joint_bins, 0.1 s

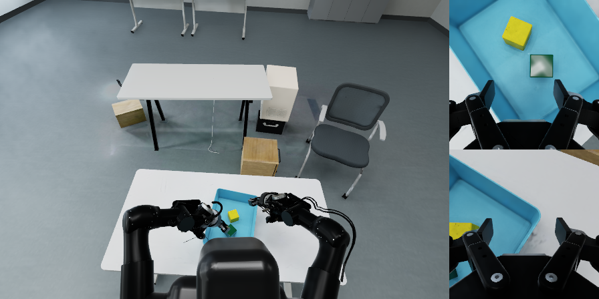R joints 89 -28 -20 69 122 -26 13, 533 -164 159, 53 22 -82, 39 -92 0, 76. L joints -100 15 17 -88 -133 32 -27, 396 23 161, 30 -29 -91, -70 -71 0, 75. Camera -45 20 1207, 65 0 -76, 3 -100 3

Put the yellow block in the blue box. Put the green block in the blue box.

done
